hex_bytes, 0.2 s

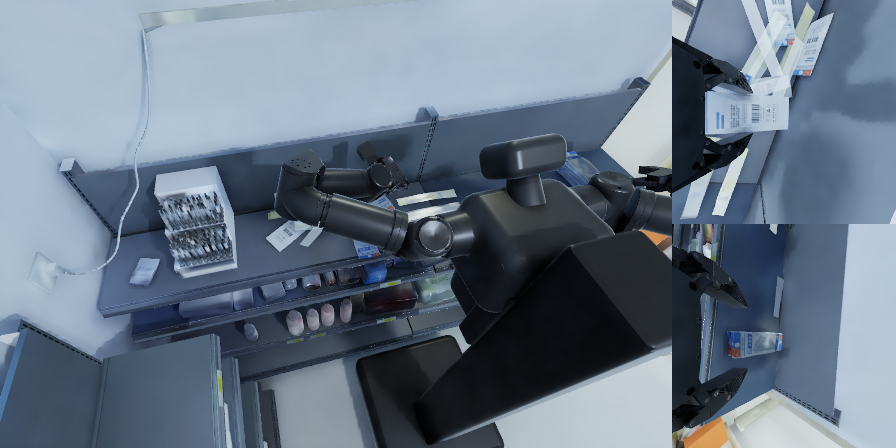R 1015 856 879, -20 56 81, 96 -7 28, 103. L 127 912 826, -11 89 45, 84 -15 52, 75. Camera 1027, 0 80 60, 100 0 0

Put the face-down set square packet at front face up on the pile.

80080080080080080000970FAF076947E7ED86866C
